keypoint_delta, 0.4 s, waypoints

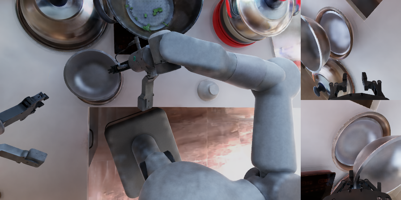R 3 614 109, -40 92 0, -86 -38 -34, 3. L -231 593 -2, 41 82 40, -59 58 -57, 31. Camera 766, 19 98 0, 98 -19 0

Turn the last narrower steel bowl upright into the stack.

R500581499499499496506503499 L500500500497503497502498502
